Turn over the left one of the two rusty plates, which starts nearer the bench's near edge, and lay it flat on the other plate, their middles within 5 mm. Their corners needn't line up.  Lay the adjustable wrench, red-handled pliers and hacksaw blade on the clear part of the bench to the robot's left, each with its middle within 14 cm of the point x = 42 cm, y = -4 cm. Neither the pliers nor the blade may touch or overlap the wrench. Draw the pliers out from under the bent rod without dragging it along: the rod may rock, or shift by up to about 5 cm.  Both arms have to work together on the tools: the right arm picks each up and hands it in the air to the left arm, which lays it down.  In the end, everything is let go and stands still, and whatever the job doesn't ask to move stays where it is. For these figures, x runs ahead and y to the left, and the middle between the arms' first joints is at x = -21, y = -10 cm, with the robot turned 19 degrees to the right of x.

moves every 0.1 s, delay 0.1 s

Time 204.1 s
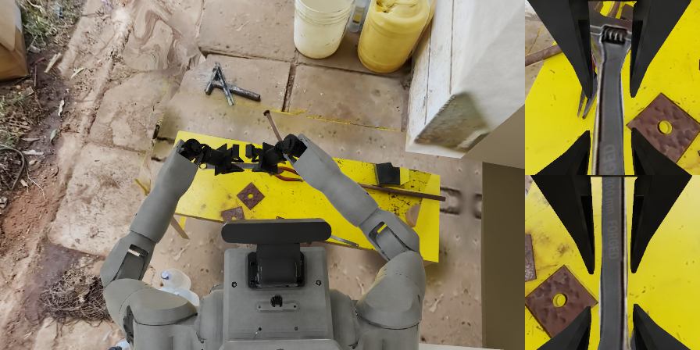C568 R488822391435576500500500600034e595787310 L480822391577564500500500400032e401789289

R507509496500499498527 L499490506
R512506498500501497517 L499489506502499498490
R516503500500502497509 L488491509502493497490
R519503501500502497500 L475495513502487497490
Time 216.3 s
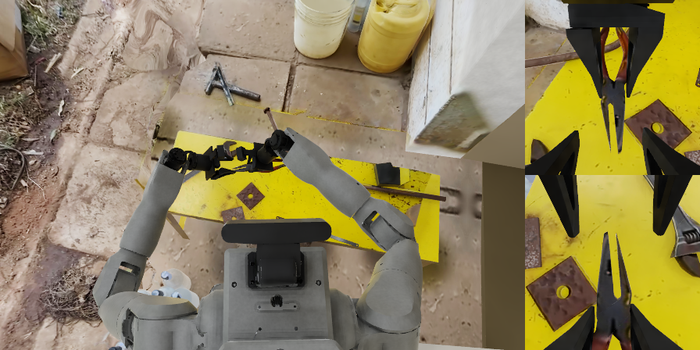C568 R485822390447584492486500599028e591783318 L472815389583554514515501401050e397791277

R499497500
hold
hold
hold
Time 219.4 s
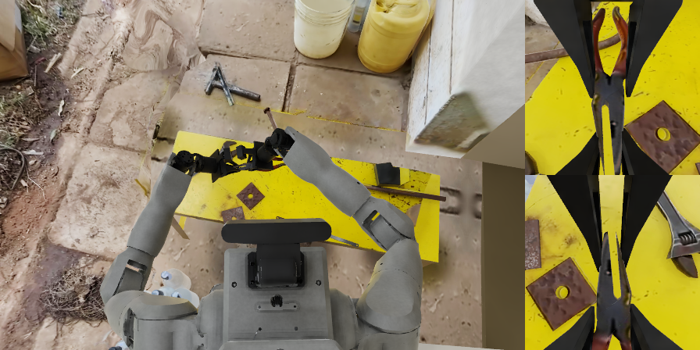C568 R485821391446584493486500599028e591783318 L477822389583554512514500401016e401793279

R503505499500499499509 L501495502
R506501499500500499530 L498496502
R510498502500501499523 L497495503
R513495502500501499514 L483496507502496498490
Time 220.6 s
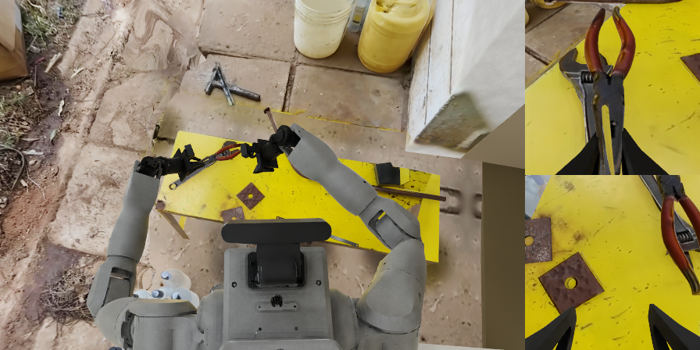C568 R489816390446584491484500599058e596781318 L440831399575556535542500409016e394791272

R534523472498509492500 L444506516502488498490
R543528463497511490493 L449506515502489499490
R547531460497512489493 L457508513501491499490
R547529458497512489492e533507456 L476511509502496498490
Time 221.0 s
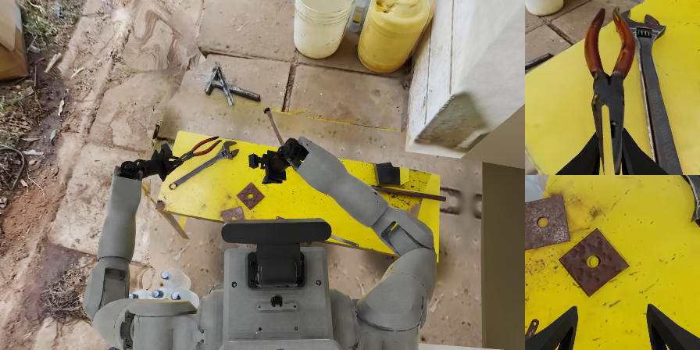C568 R502822377454589496497504600050e607783307 L416838403567557547558499418016e392790272

R546527458498512490500e531506455 L489510507503498498490
R544528457497512490495 L500507506503500498490
R545529454496511489500 L505505505
R546528456497511489494 L504502505
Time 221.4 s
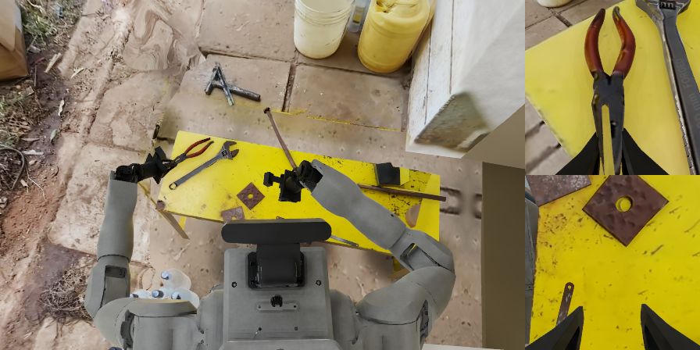C568 R516828365463593499510506599045e616785294 L413844404567556549559499420016e393790273

R547528453498514488500e464550398 L501499505
R551534437495516487495e462546387 L501497504502500499514
R561540427494519485500e463540376 L500497503
R563540429494519485500e465533381 L501496502501500500520
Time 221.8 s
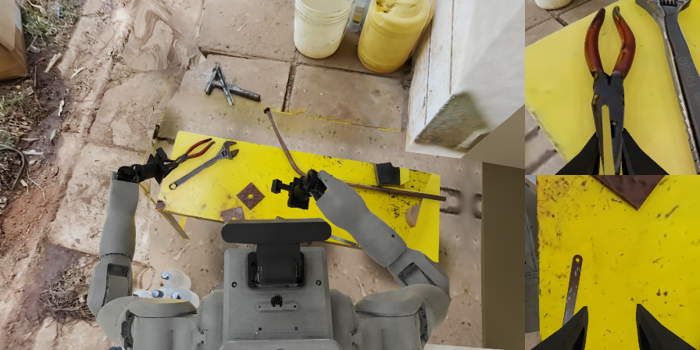C568 R523830359469595502516504599038e613792280 L413845405567555549559500419021e394791274

R562537433494518486500e468526389 L501497501501501500511
R554531443495516487500e471521405 L500492501500501500508
R545527451495513489500e473516420 L500486500
R535523460495510492500e475513436 L503475498
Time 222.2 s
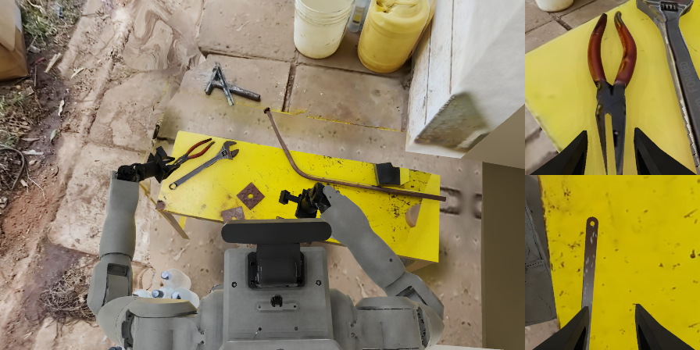C568 R532835351476597502526504597037e608798263 L414844406568555550559500419037e394790274

R523518470496507494500e478509452 L505466495501502500500
R511513480498504497500e483506470 L515466484501505500500
R501508490 L526470475500508500500
R499504497 L537472467499510500500
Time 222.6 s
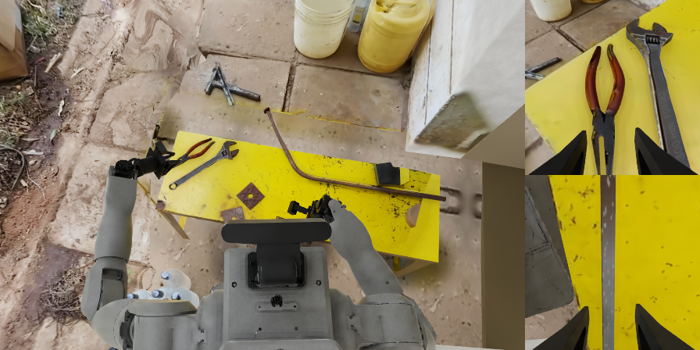C568 R539840341481598500532507594037e602802248 L418830404569554548556502417038e391789270

R503503502 L541473464499510500500
R504504501e488504494 L542472463500511500505
R503503501e485505493 L541472463500511500505
R500504500 L538472466500510500505
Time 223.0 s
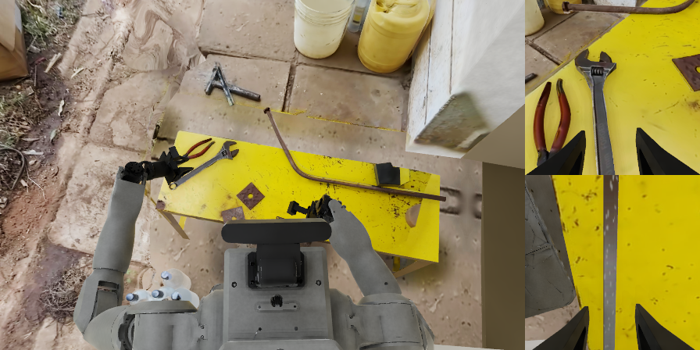C568 R540839343481598501532505594037e600802247 L434819391575554538545501411041e387788262

R498506495 L538472467500510500500
R502506497 L529480474499508500500
R502505498e489504493 L520486481499506500500
R502505498e489503494 L508494491
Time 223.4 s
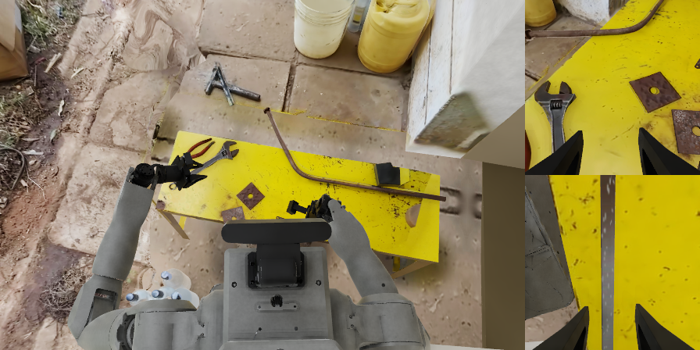C568 R539839343481598501532505595037e597803246 L448809381579554529534501406044e385787259

R500505498 L502499496
R499505497 L499501498
R503505498 L499501498
R503505499 L499500498
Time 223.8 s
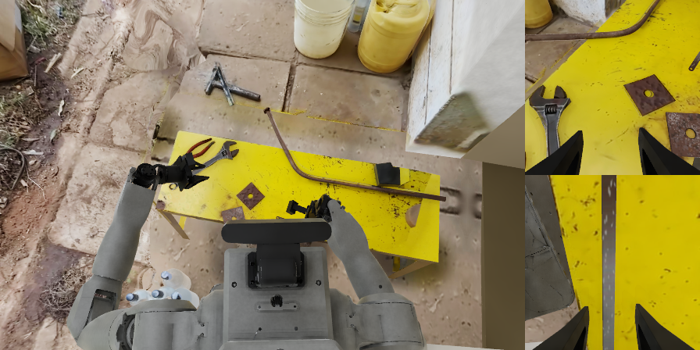C568 R539839342480598501532505594037e594804245 L449808380580554528533501405044e385787258

R503505498 L499500498
R503505498 L499500498
R503505498
R503505499
R503505499
R502504499
R502503499
R502503499
R502503499
R502503499
R501502499
R502502499
R501502499
R501502499
R502502499
R502502500
R502503499
R501503499
R501502499
R502502500
R501505499
R499508499
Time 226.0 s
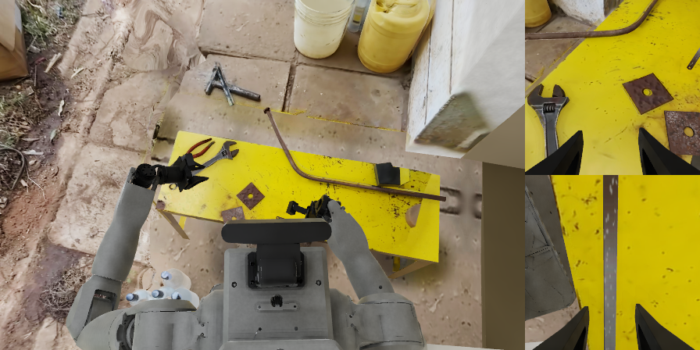C568 R539840342481598501533505594037e594804245 L449808379580554528532501405044e385786258

R499510498
R499510498e486504493
R497510497e482505492
R495510497
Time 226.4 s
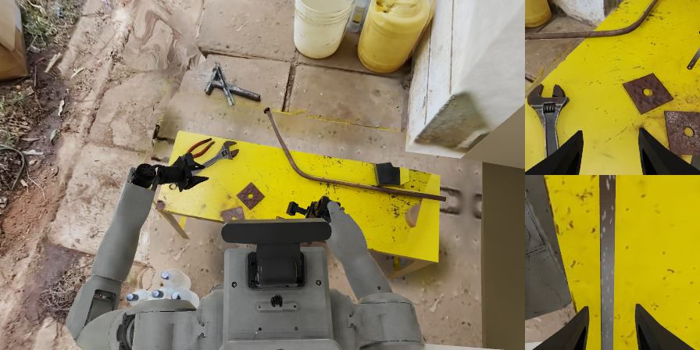C568 R539842342482598502533504594037e592805243 L449808379580554528532501405044e385786258

R496510497
R499508498
R500508499e488503495
R500509499e485503494
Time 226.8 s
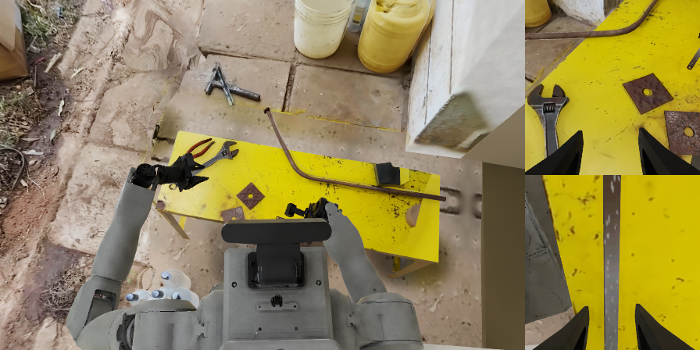C568 R538844342481598501532505594037e589806242 L449808379580554528532501405044e385786258

R498511498
R498511497
R500511498
R500510499
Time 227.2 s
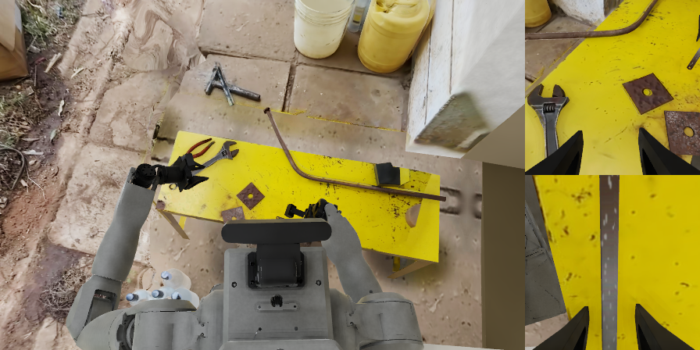C568 R538847342481598502533505594037e585806240 L449808379580554528532501405044e385786258

R500500500
hold
R500500500
hold
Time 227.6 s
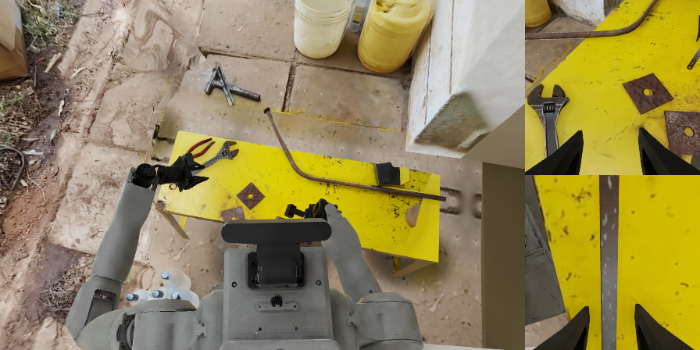C568 R538847342481598502533505594036e585806240 L449808379580554528532501405044e385786258

R500502499
R500504497
R499506495
R499505496499500500464
R500504497499500500464
R500504497499500500479
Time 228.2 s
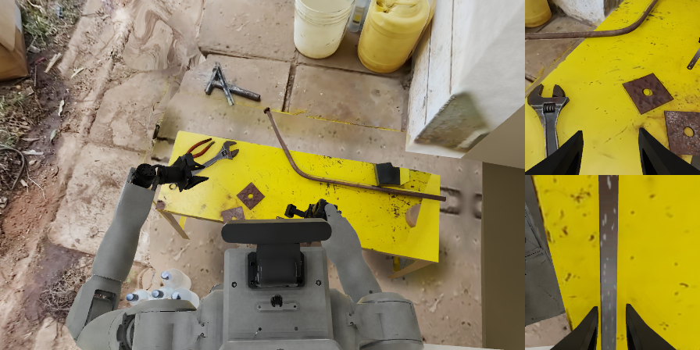C568 R538847342481598502533505594012e585806240 L449808379580554528532501405044e385786258

R501504498499500499490
R501504497499500499490
R501504498499500499490e496501498
R499504498
R500504498
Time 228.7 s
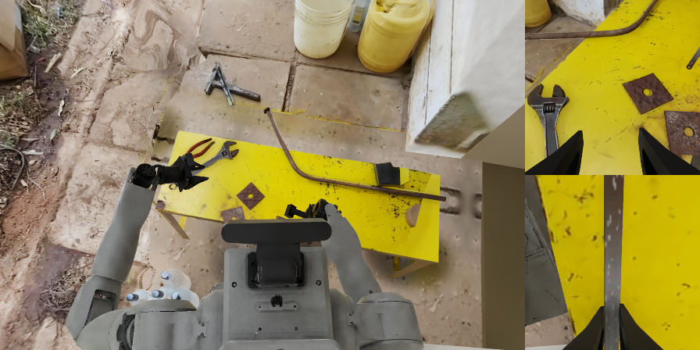C568 R537847342481598501532505594012e585806240 L449808379580554528532501405044e385786258

R500504498
R501504498
R501504498
R501504498
R501504498
R501503498
R500499498 L501501500
R500494498 L502501500
R495485505500498500490 L504501501
R489477513501496500490 L506502502
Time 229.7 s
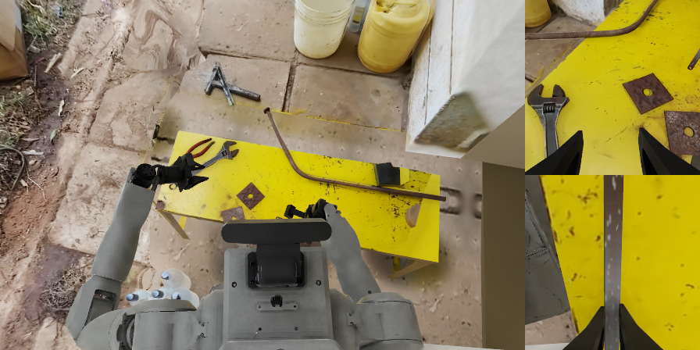C568 R537847340481598499532507595012e584807241 L449808379580554527532501405044e385786258

R479474529502492500490 L507502502
R473471545503489500490e518498567 L506501503
R468473552503487500490 L506501504
R467475554502485500490e528485592 L507502504
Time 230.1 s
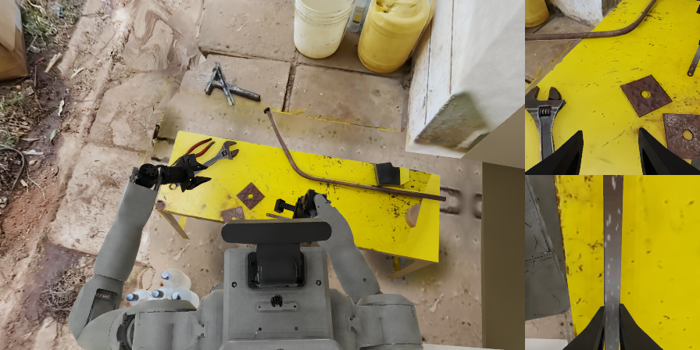C568 R527841346481598497521508597012e585807253 L451809379580554527532500405044e385787259

R465474560502483499490e518482598 L507503504
R457470567502481499490e506478606 L507502504
R450466571502479500490e496473611 L506502504
R445464576502477500490e487468614 L506502504
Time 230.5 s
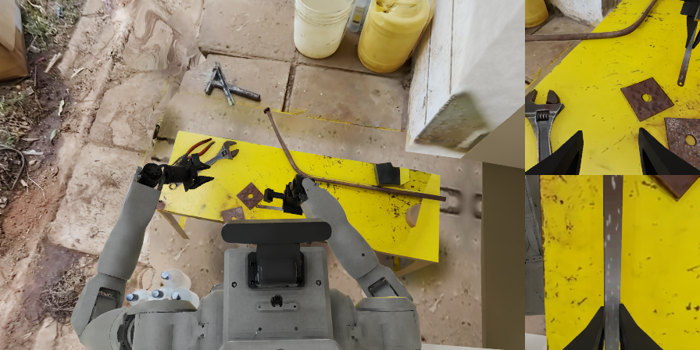C568 R518837357481598494509507599011e589804273 L454810380580554527531500405044e387788260

R442462581502475499490e477464616 L509503504
R438459586503474499490e469458618 L511504505
R433457587503473500490e462452618 L518505506
R430455588503472500490e456447616 L522506509
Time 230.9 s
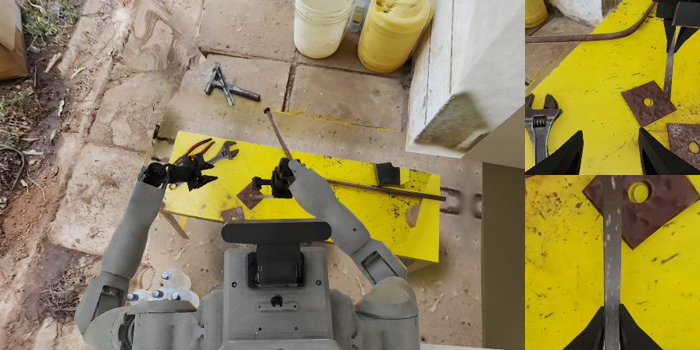C568 R509833369483598491493508599011e586799292 L457811381580554527532500405044e389789261

R437458582503475500490e460446606 L524507509
R445460574503478500490e465446596 L524506510
R456465561503483500490e476450580 L517504508
R468470548503487500490e487455565 L512502506
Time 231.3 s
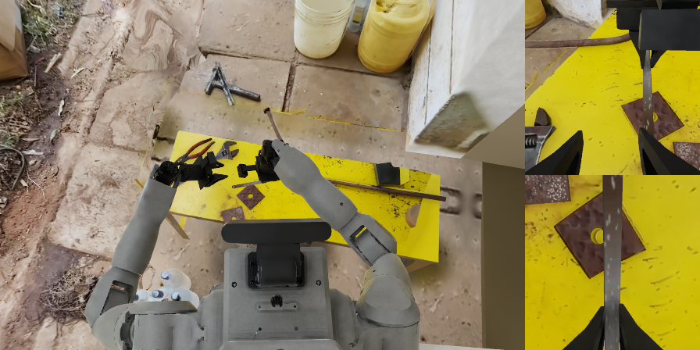C568 R496828381484598488477508597011e579792311 L466814384580554526531500405044e394792265

R479475536502491500490e493465547 L505501504
R489480525502495499490e496476531 L501501503
R497485516 L499500502
R499490507
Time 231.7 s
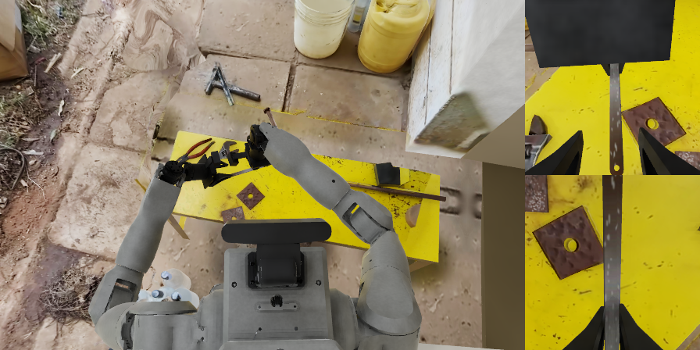C568 R490822392486598488468507595011e576782324 L469815384580554526531500405044e395793266

R498498499
R498498499 L500500502
R499497500
R499496501
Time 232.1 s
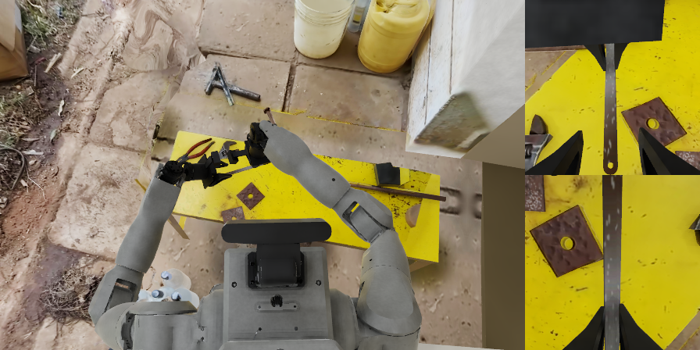C568 R490822392486598489468506595011e576782325 L468815385580554527532500405044e396793266

R499496501
R499496501
R499496501
R499496501
R499497501
R499498501
hold
L501502500
L502505500
L504509500
L505512500
L506513500
L506512500
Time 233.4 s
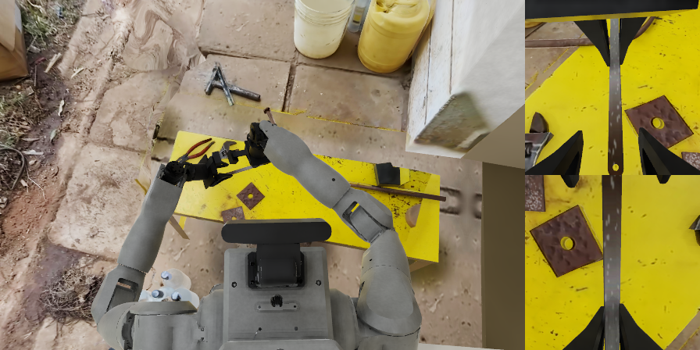C568 R490822392486598489468506595011e576782325 L469818385579554527533500405044e397794266

L503508501
L502505501
L501502500
hold
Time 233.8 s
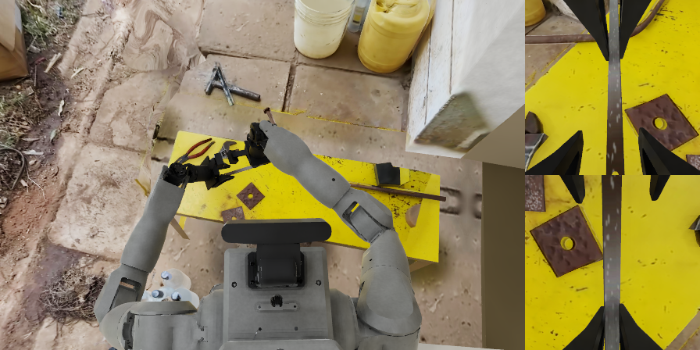C568 R490822392486598489468506595011e576782325 L470822386579554527533500405044e398795266

L502500499501500500460
L502500499501500500460
L501500499500500500471
R500500497 L501500499500500500489
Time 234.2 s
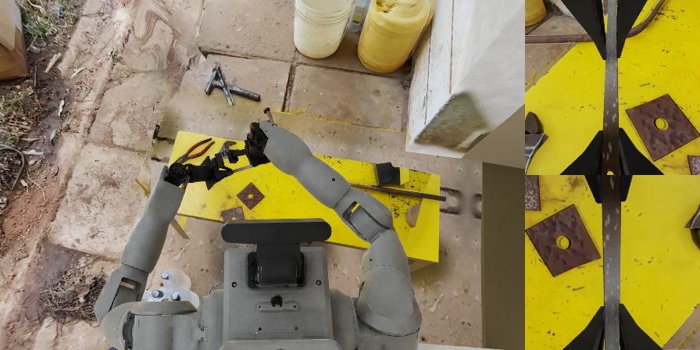C568 R490822393486598490468505595011e576782325 L470822386579554528533500406012e398795266

R500500498 L501500499501500500490
L500500500501500500490
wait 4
R500499499500500501514
hold
hold
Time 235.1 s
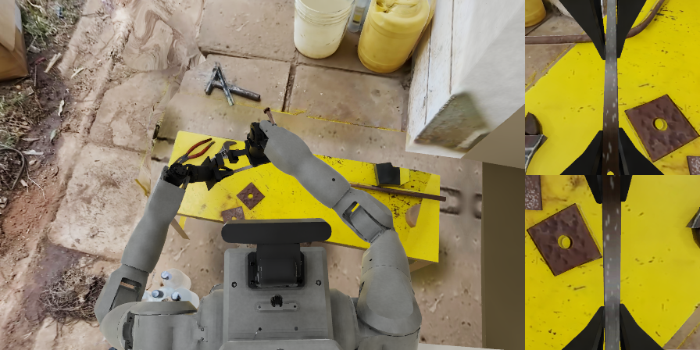C568 R489821392485598489468506595017e576782325 L470822386579554528533501406012e398795266

R501501503501500499489 L501500497
R501502503501501499488 L501500498
R501501502501501500494
R501501502
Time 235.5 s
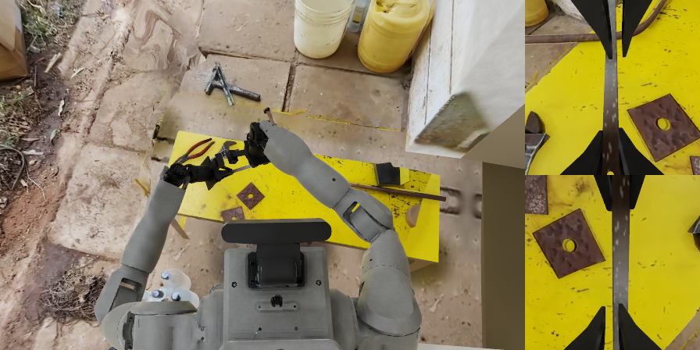C568 R489821392485598489468506594011e576782325 L470822386579554529533501406012e398795266

R501501502
R501502502
R503500502501500499524
R505498503501500499524
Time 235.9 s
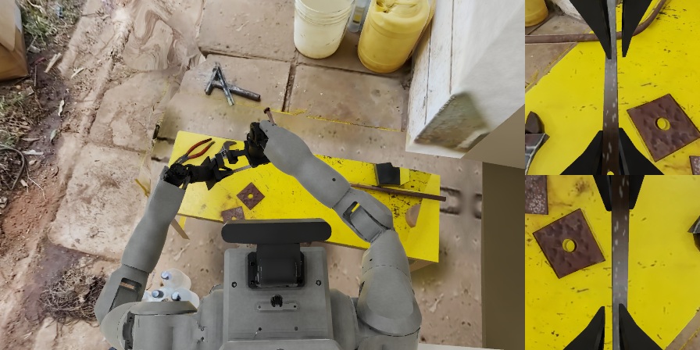C568 R489821392485598489468506594016e576781325 L470822386579554529533501406012e398795266

R509492505501500500519e517485511 L495501498
R513488505501501500507e524480513 L490503496500499500490
R519485509501502503506 L475509488499495500490
R520483513501503507500 L461514483499492500490
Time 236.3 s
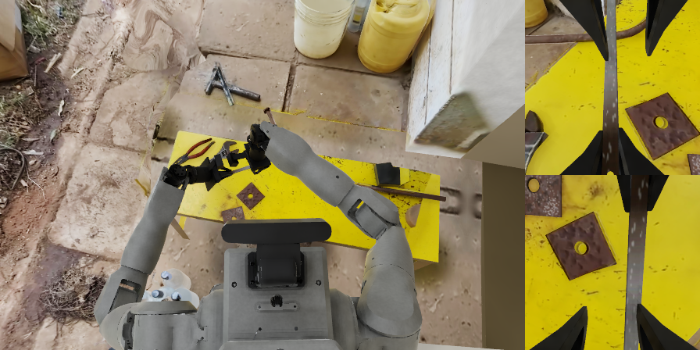C568 R490819390484598486467508594040e581778327 L469822385579554529534501406012e398795263

R514492501499502513506e527498491 L450520477499491501490
R511500492497502515505e529502485 L449523473498491501490
R516504489496502515507 L448523472498491500490
R516503493497502515505 L450521473499491500490
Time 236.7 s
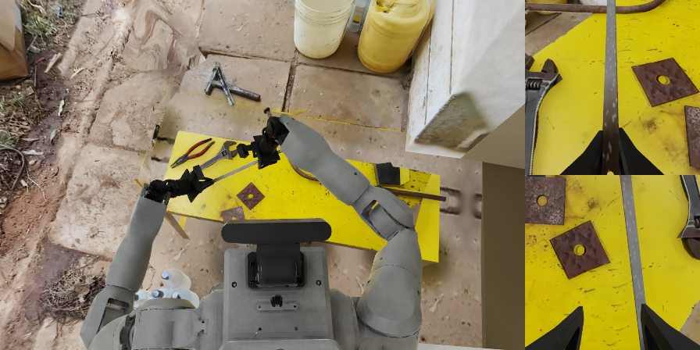C568 R494813391465592485468503595047e590778325 L450828377575554539545501411012e392792249

R513502492497502516506 L450522474499491501490
R510502490496502516500e519509477 L451522473498491501490
R509503489496502517507e518508477 L461523478498493500490
R513502492496502516505 L470525483499495500490
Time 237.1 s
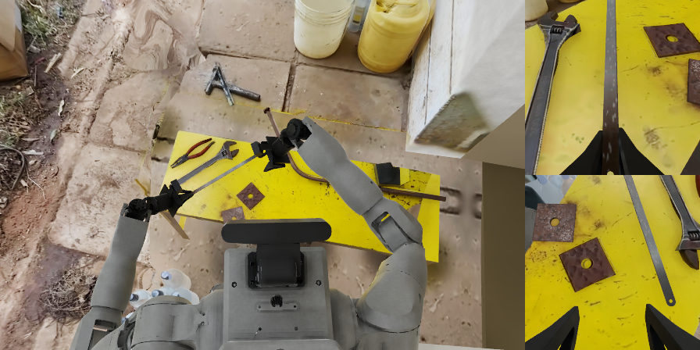C568 R497811388443580481470501595054e596783316 L431834368570554548556501417012e389788236

R514501494497503516507 L485524491499497500490
R512502492496503516505 L494521497
R510503490496502516507 L499513501
R510504490496502516505 L500508502
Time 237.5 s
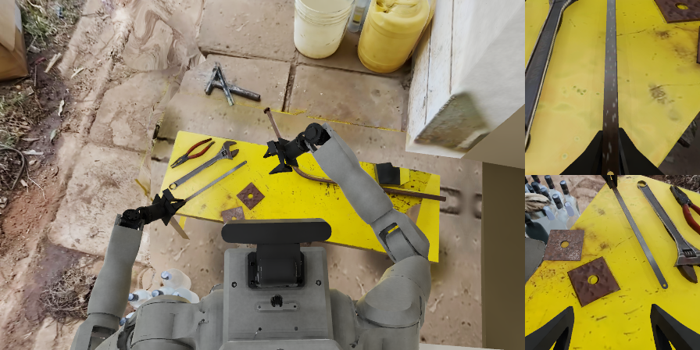C568 R501808386425563478472499596062e601787307 L425843364568554549559500419012e389788232

R510503491496503516507 L499504502501499500514
R511503492496503516505 L499501502501499500512
R511503491496502516506 L499499502500499500520
R510502492496502516500 L499497501500500500511
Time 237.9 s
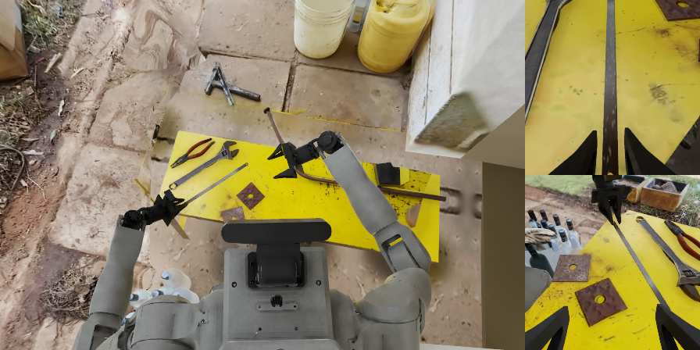C568 R505806383412541477474498597070e601791298 L425844364568554550559500419024e390788232

R509502492495503516507 L499488501500500500506
R507501492495503517505 L499480501
R507502490496502517507e498508482 L509477498499501504506
R508502491496502517505e499507484 L517482493497503507506
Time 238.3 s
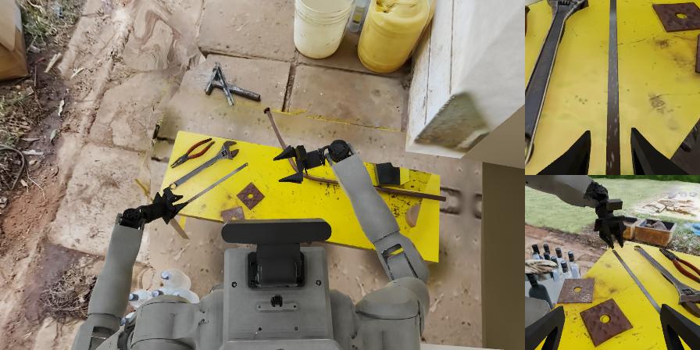C568 R509804380404517478477498597077e601795291 L426839365568554550559501419033e389787232

R509501492496502516507 L534491488495507513516
R511501494496503516505 L546500485493509516514
R508501493496503516506 L553503484493511518520
R505501492495502515500 L551498489495510518514
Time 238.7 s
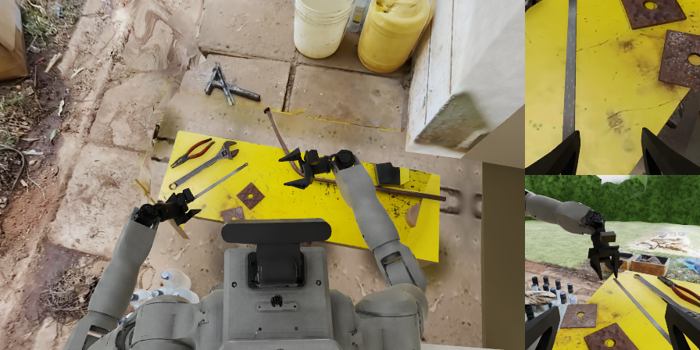C568 R514802378402493480480497598085e599798285 L441838359561570537550502413051e385785234

R503502493496501511500e499503492 L549497492495510519520
R503503496498501508500e504499497 L549497492495510518514
R503503499 L548498493495510518520
R505502504 L550498493495509519513
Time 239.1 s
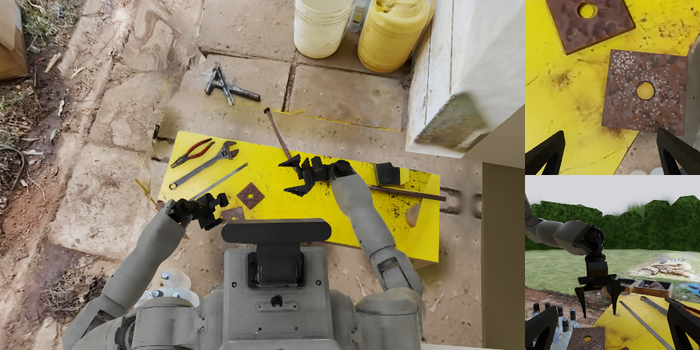C568 R513802373405476481480500598088e597800282 L461840353547586522536504407076e384786246

R503502503 L541497496496507516512e514509545
R502502502e511495503 L534496499497506513506e515509539
R501502502e510495503 L523494503499503506500e511506524
R503502503 L509493507
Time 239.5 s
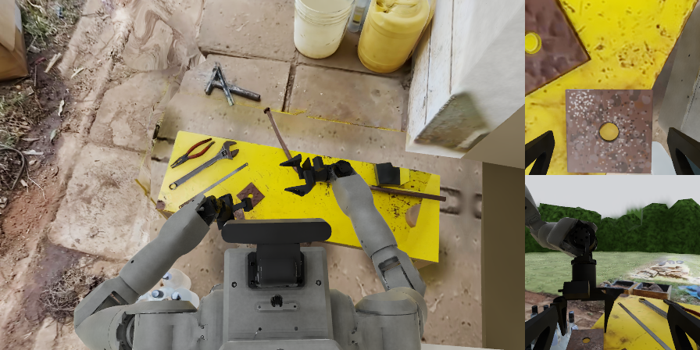C568 R514802373405475481480500598088e599799282 L475841349532594511526503403089e387788259

R504500505 L496498505
R502501503 L494503502
R502501503 L496503501
R502502503 L498502501
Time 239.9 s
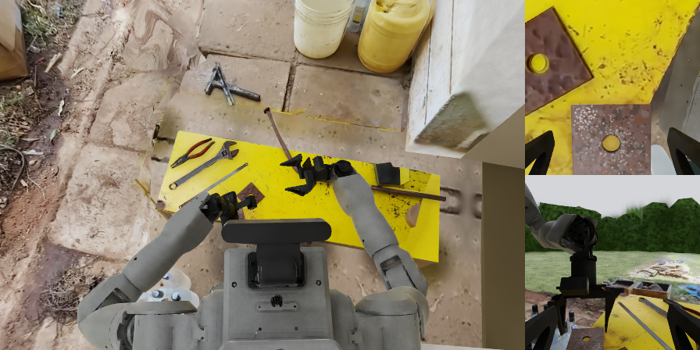C568 R514802374405476481481499598088e600798282 L476839350533594512526503403089e388789261

R501502502 L498501501
R501502503 L498501501
R501501502 L498501501
R501501502 L498502501
R501501502 L498501501
R502502502 L498501500
R502502502
R501501502
R501501502
R501501502
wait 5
L500503500
L500506500
L500508500
L501509500
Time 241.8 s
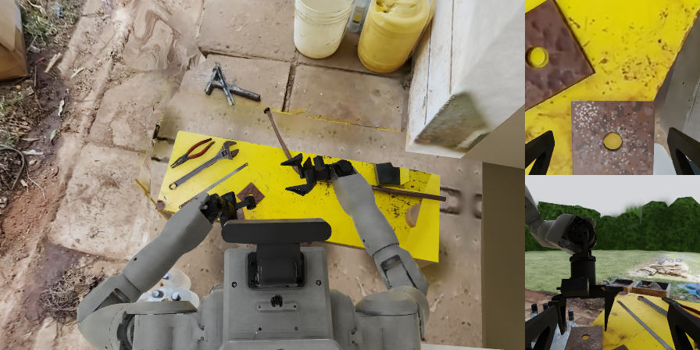C568 R515802374405476482481500598088e600798283 L475841350532594512527504404089e389789260

L501508500501500500500e512509490
L502507500e514511489
L506509496
L506508495
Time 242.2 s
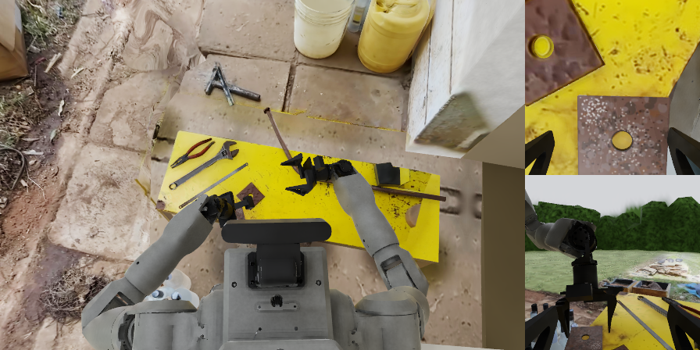C568 R515802374405476482481500598088e600798283 L474843351530594515528506404089e391791257

L503506499
L502506500e511508492
L502507500e514510490
L505509498
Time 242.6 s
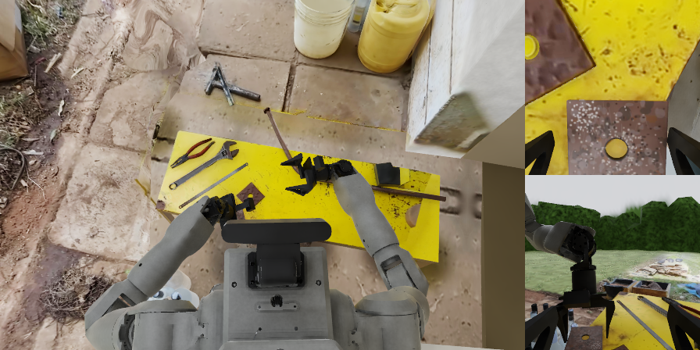C568 R515802374405476482481500598088e600798283 L474846351530594514527506404089e393793256

L505510496
L503508498
L500500500
hold
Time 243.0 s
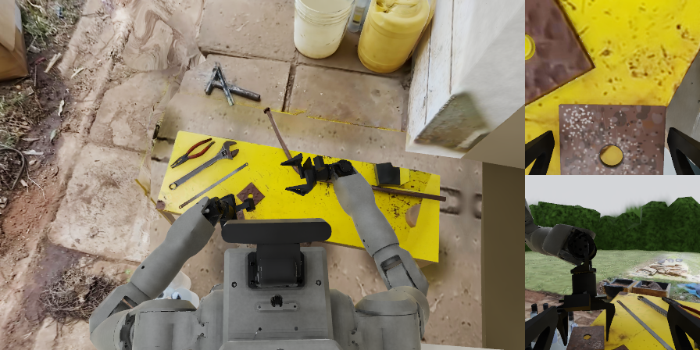C568 R515802374405476482481500598088e600798283 L474847351531594514527505404090e396794254

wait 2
L503503499
L504505499
L503505499500500500475
L503504499500500500475e507504496
L503504497499501500485e506504496
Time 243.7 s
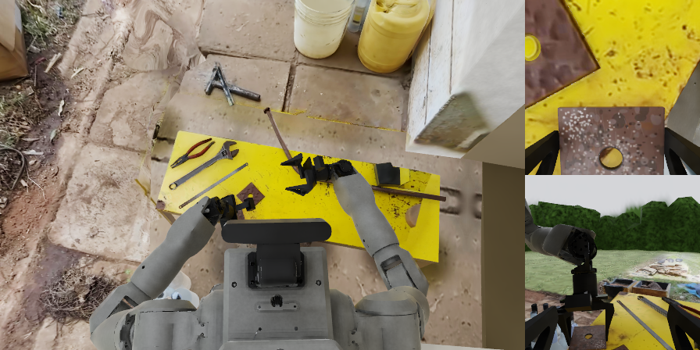C568 R515802374405476482481500598088e600798283 L474847352531594515528507404080e396795254

L503504496499500499485
L503504496499500499486
L502505496
L502504496
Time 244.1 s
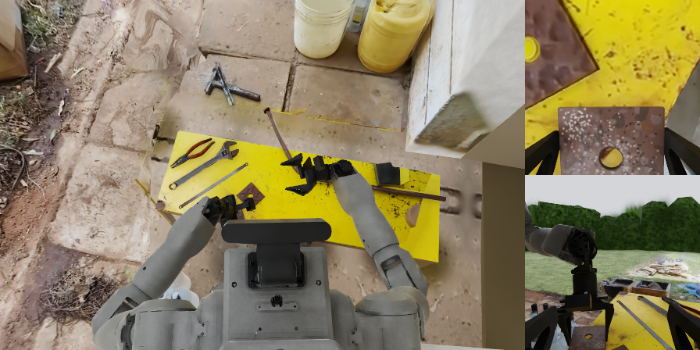C568 R515802374405476482481500598088e600798283 L474847352531594515527507404080e397795253

L502504496
L502505496
L502504496
L502504496
L502504496
L502504496
L502501496
L502497496
L503488497499500498490
L503480499500500495490e505503492
Re510495503 L504475503502501488490e511506482
Re511494504 L503475508505501483490
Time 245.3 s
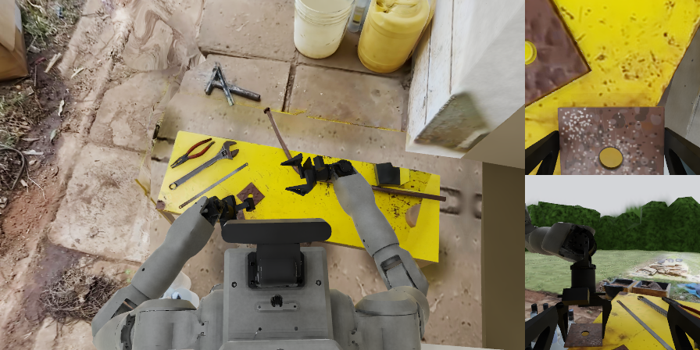C568 R514803374405476482481499598088e601798283 L474842352537591515527505404080e399796250

R502499500 L508479504504501478490
R503498502 L508481503504502477490
L508482504504501476490
L505480507504501477490
